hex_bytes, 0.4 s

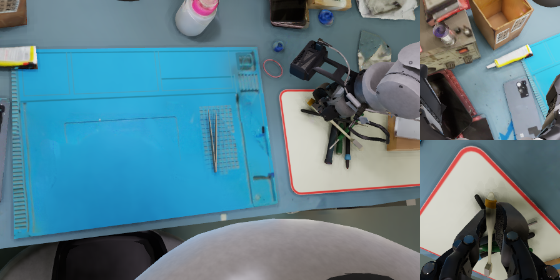R 505 818 231, -8 99 7, 65 0 76, 10. L -158 633 205, 19 58 79, 97 1 -23, 121. Camera 852, 32 93 17, 95 -33 0

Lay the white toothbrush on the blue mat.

81F8046EB800800800F77800800800800800800000
